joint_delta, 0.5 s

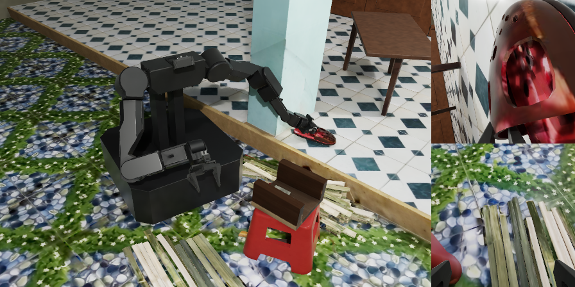R joints -34 16 64 -105 10 -71 84, 569 -84 403, 82 -11 -57, -13 -99 0, 82. L joints -21 -61 -25 49 28 29 -16, 234 814 208, 26 85 -46, -6 -46 -89, 11. Torso joints 328. Base. Camera 1602 -649 1412, -71 41 -56, 50 87 0

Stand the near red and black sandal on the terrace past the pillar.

R500500500500500500500501 L533523484456480504510489 B500500500
